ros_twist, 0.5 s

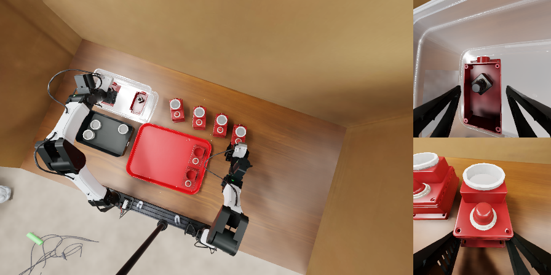R 473 -262 20, 81 13 -57, 16 -99 0, 68. L 514 483 54, 45 24 -86, 1 -96 -27, 77. Camera 365 -132 944, 10 4 -99, 34 -94 0

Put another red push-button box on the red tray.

right_twist: {linear: {x: 0.019, y: -0.002, z: 0.062}, angular: {x: -0.01, y: -0.09, z: -0.01}}
right_gripper: {position: 0.026}
left_twist: {linear: {x: 0.016, y: 0.008, z: 0.088}, angular: {x: 0.06, y: -0.11, z: 0.00}}
left_gripper: {position: 0.078}
